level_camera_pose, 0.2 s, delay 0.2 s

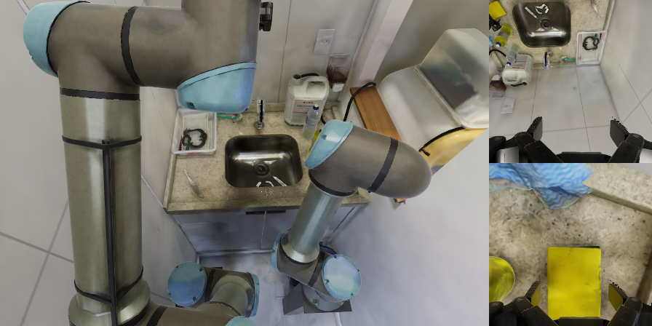R 358 1026 608, 0 100 0, 34 0 -94, 87. L -37 273 489, -8 71 70, -100 -10 -2, 88. Camera 1062, -1 84 55, 100 2 0
R590757402500600500534500406087 L491568372492571570400490498088

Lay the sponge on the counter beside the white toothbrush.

R590761402500600500534500406088
